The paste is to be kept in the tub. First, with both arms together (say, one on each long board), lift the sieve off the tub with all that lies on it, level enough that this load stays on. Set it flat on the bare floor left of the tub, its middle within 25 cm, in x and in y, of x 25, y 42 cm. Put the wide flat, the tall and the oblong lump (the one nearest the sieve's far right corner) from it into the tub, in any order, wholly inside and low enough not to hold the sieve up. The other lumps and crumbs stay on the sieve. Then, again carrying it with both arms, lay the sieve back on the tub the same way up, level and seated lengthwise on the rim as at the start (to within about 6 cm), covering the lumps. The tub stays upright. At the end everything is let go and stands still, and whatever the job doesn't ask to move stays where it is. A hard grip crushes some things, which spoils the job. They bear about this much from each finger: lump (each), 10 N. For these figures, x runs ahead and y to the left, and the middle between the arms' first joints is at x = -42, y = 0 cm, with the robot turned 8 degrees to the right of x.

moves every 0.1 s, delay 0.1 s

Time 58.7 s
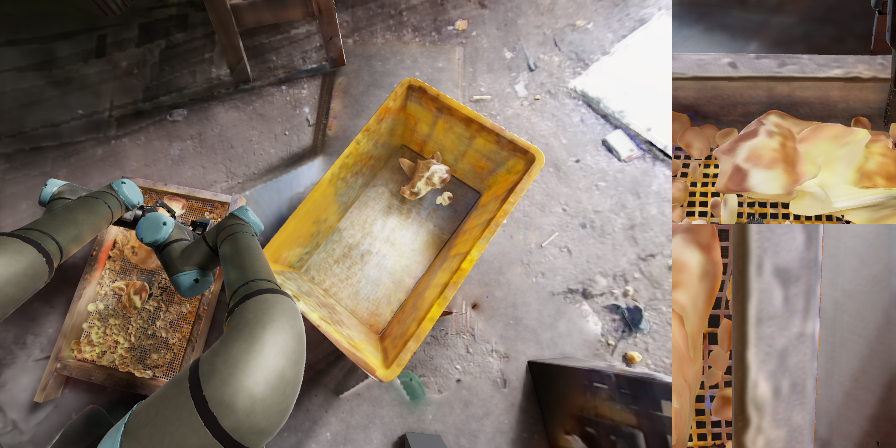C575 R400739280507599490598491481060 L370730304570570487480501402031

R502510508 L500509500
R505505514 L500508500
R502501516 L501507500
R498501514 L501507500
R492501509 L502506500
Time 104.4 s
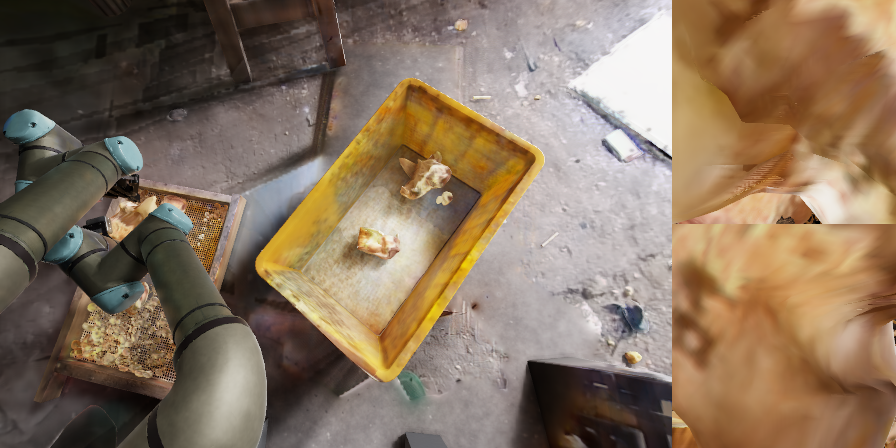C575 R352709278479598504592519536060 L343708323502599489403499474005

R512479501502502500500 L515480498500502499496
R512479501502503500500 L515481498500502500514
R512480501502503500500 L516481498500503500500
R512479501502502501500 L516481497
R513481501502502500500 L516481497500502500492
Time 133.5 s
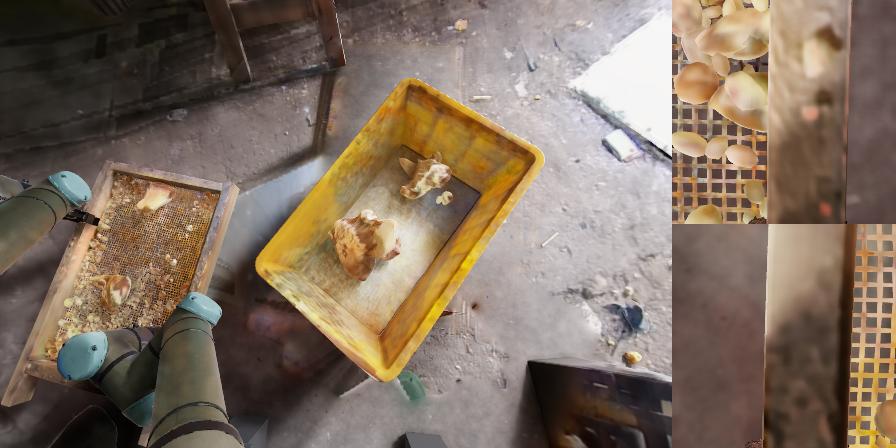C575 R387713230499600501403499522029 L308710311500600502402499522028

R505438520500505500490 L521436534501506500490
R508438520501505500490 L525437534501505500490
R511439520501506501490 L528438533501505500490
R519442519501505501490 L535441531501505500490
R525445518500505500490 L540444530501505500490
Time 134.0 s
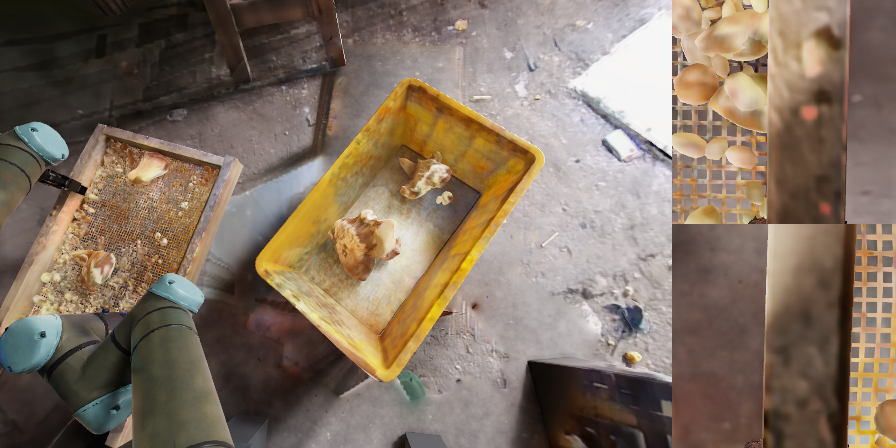C575 R391689237500600501404500529029 L318686324500600502404500529028

R534450517501504500490 L547449527501504500490
R539454517501504500490 L551452525501503500490
R547461515 L556459520501503499490
R550464514500502500490 L559462518
R555469512 L562468515
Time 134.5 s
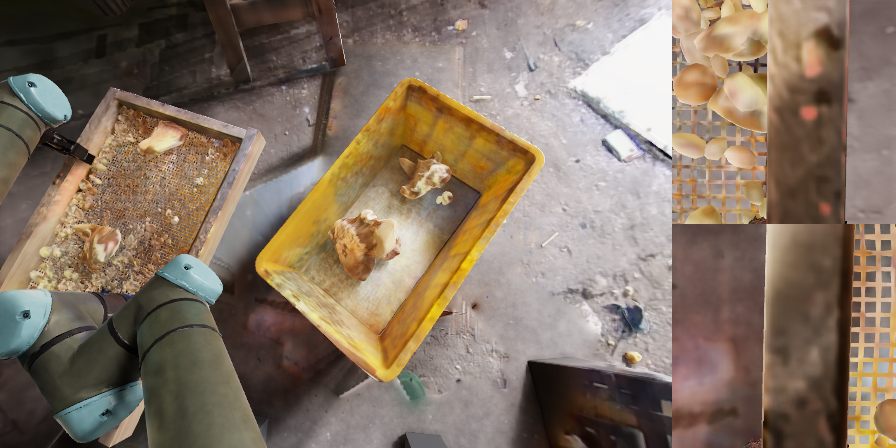C575 R408669245501600502406500535029 L339666335501600502406500535028

R556472510501502500490 L563471514501502500490
R558476508 L565475511
R558477508501502500490 L566476511501503500490
R559480507501502500490 L566478509
R559481505501503500490 L568480509500502500490
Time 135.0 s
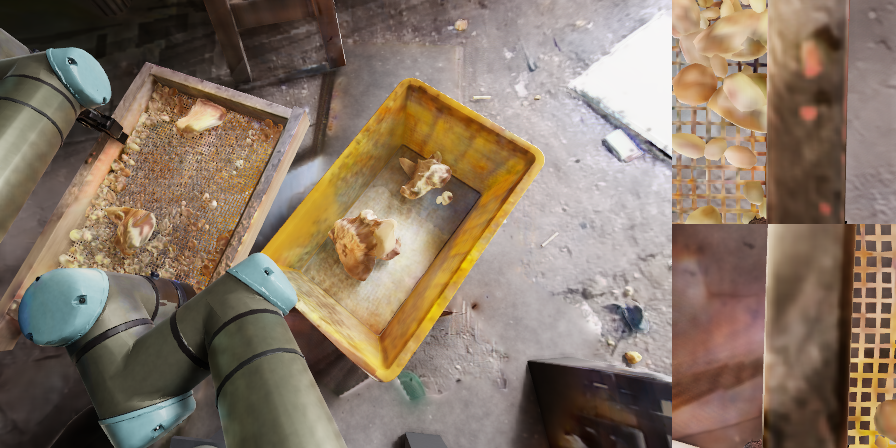C575 R437657250502600502407501538029 L371655343501600503408500538028

R560484503 L568483506500502500490
R559486502501503501490 L569485506500503499490
R560489501 L570487504501503499490
R560490500501503500490 L571488504501503499490
R560492498501503500490 L571490502501503500490
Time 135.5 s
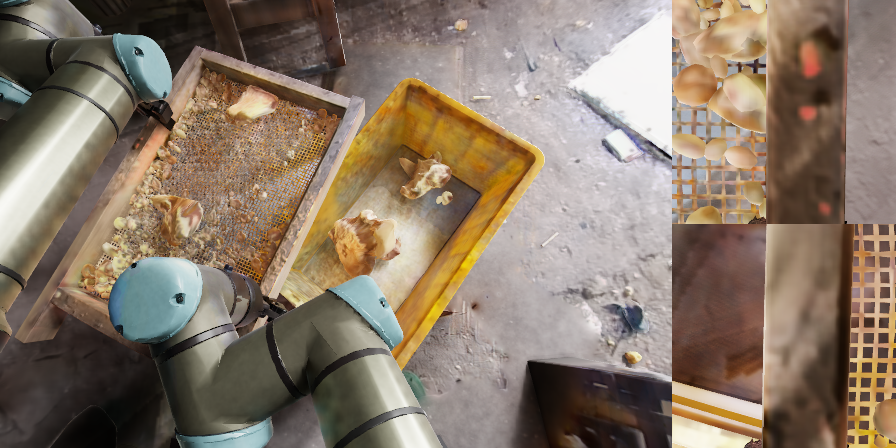C575 R464652251502600502409501541029 L402649346502600503409501542028

R559493498501503500490 L571492501
R560494497500503500490 L572493500500503500490
R560494498501503500490 L571492500500503500490
R560494497501503500490 L572492500500504500490
R560494498502503500490 L572493500500503500490
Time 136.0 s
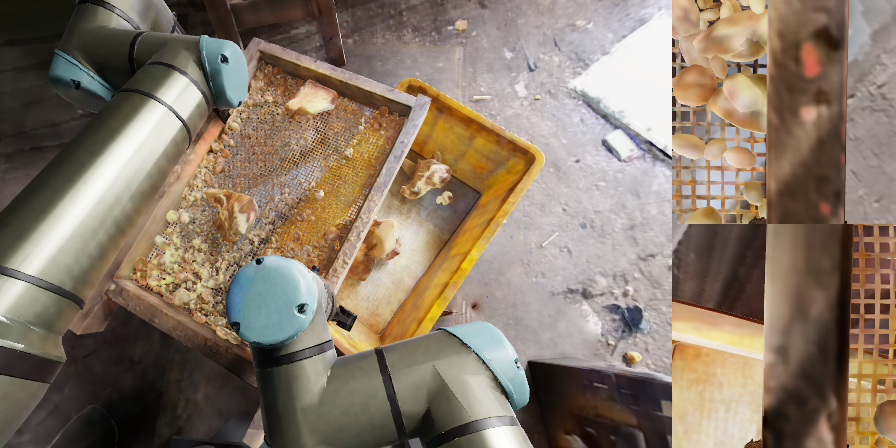C575 R489650250502600501411501545029 L431647348502600503411500545028

R560494498501503500490 L572494501500503499490
R560495498501503500490 L573495500500503499490
R560494498501503500490 L573495500500503499490
R560494498501503500490 L573495500500503500490
R560494498501503500490 L573495500500503500490
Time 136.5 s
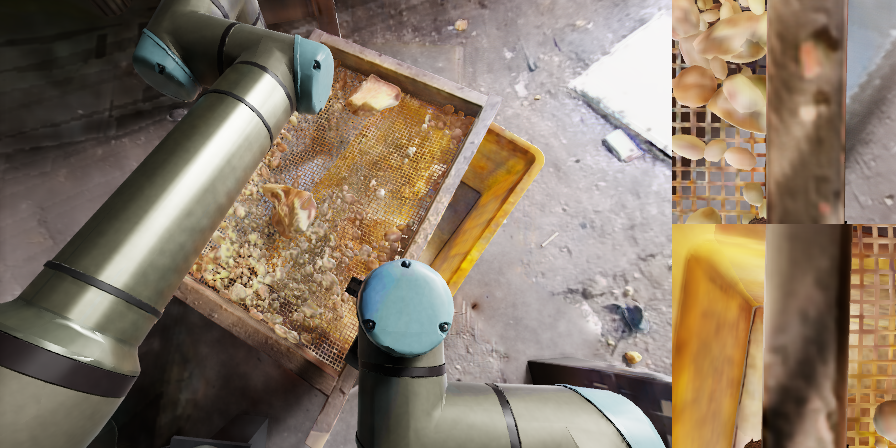C575 R517648249503600501413502550029 L463645350503600504413501549028

R559495498501503500490 L572495500500503500490
R550503494501503500490 L565504496499504500490
R542511491501504500490 L559512493499504500490
R525522487501504500490 L541523490500504500490
R515526487502504500490 L530526489500504499490
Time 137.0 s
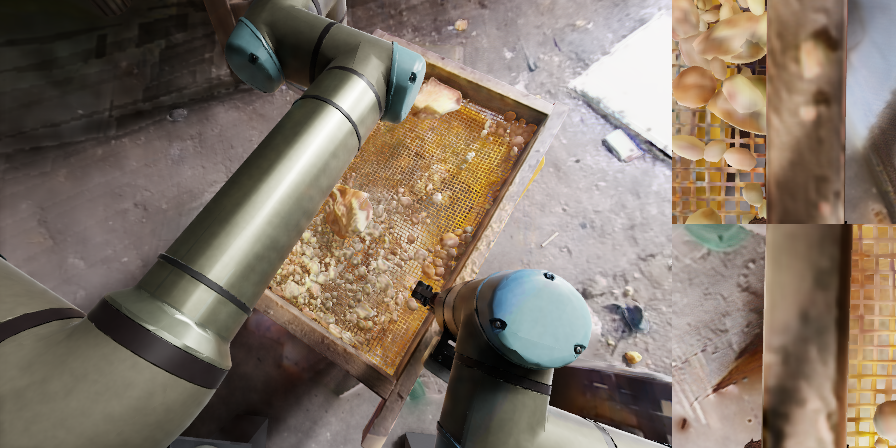C575 R542651246503600501416502555029 L494648349503600504416500554028

R503523490 L514524490
R501517494 L509518492
R499511498 L503511496
R500509500 L503510497
R500507501 L503507498
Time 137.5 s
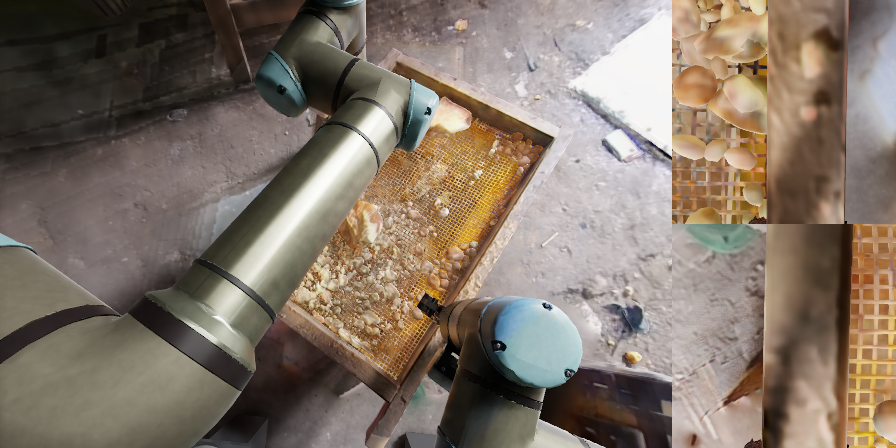C575 R542659242503600502418501557029 L498656347503600503417501556028

R500506501 L502507498
R500504501 L502504498
R500501502 L502501499
L502499499
R500499502 L502499498
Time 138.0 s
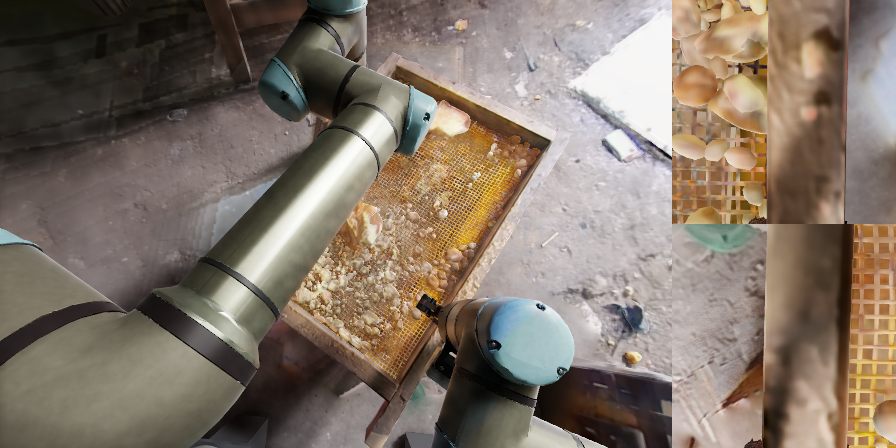C575 R542661242503600502417501556029 L498658347503600503417501556028

R500499502 L502499498
R500499502 L502499498
R500499502 L502499499
R500499502 L502498499
R500500502 L502500498
R500502502 L502501498
R500502502501500500519 L502501499500501500521
R500500502501500500519 L502501498500501500521
R500499501501500500519 L502500498500501500521
R500499501500500500514 L502499499500500500515
L501498499
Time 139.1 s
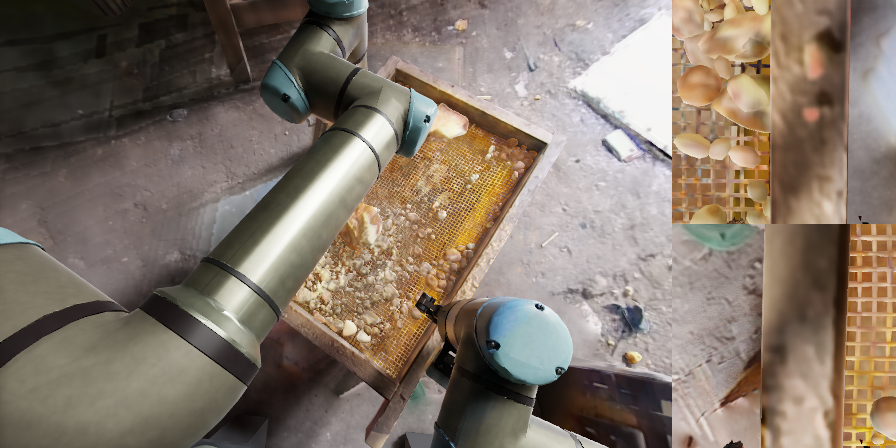C575 R542662243503600502417501556047 L498659347503600503418501557047

L501498499
hold
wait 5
R500488500 L500489500
R500476500 L500477500
R501458501 L500458500
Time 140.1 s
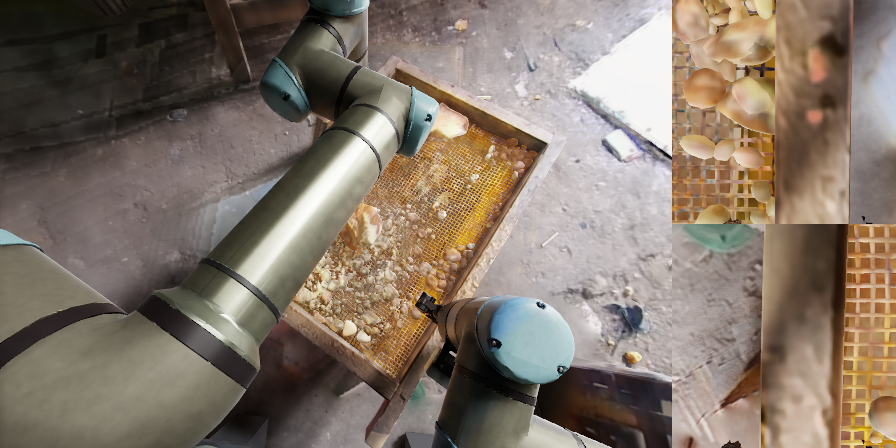C575 R542658243502600502417501556048 L498656346503600503418501557049

R501450500 L500449500
R501444501 L500443501
R500445500 L500445501
R500457501 L500455501
R500467500 L500466500
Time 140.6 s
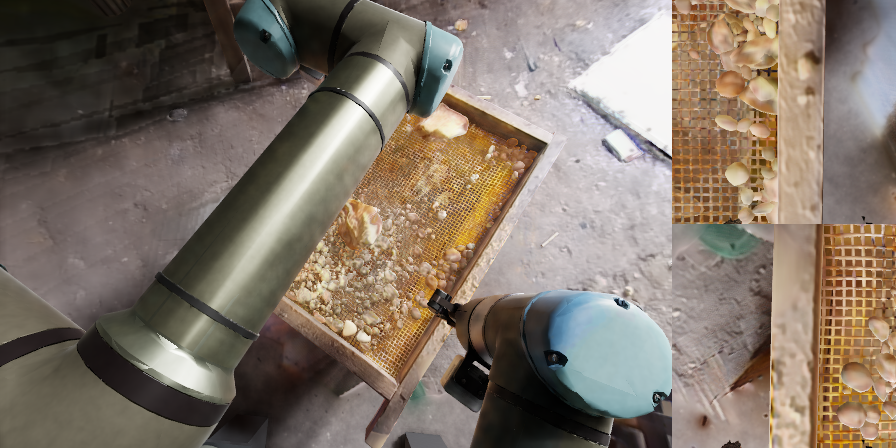C575 R542635243502600502417501556048 L498632346503600503418501557049

R500484500 L500483501
R500492500 L500492501
hold
hold
hold
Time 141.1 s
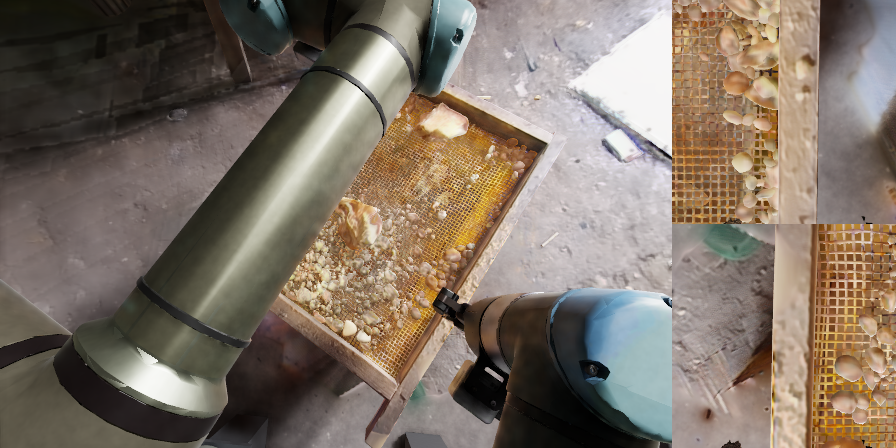C575 R542631243502600502417501556048 L498628346503600503418501557049

hold
hold
hold
hold
hold
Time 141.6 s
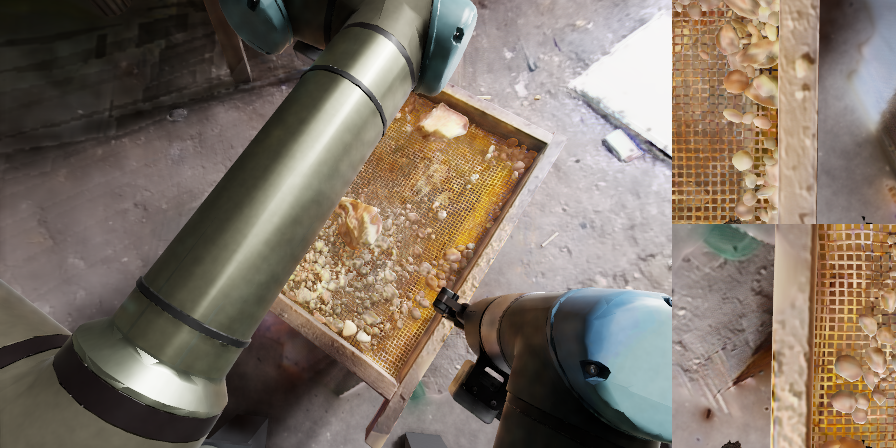C575 R542631243502600502417501556048 L498628346503600503418501557049

hold
hold
hold
hold
hold
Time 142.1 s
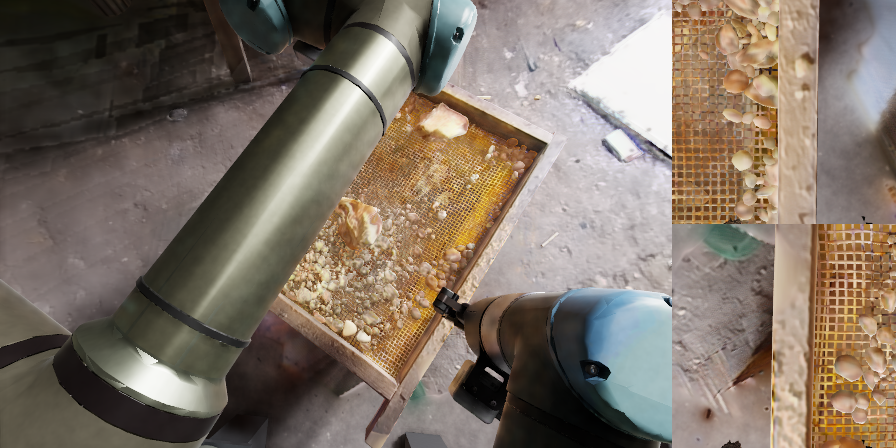C575 R542631243502600502417501556048 L498628346503600503418501557049

done
